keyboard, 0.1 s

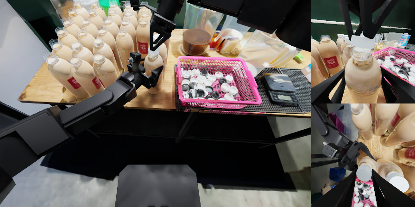R -7 270 389, -39 89 -23, -1 25 97, 38. L -5 350 384, 63 0 78, 78 0 -63, 71. Base. Camera 508, 1 86 50, 100 -1 0

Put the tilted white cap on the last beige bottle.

R> f1 l3 x12 L> x21
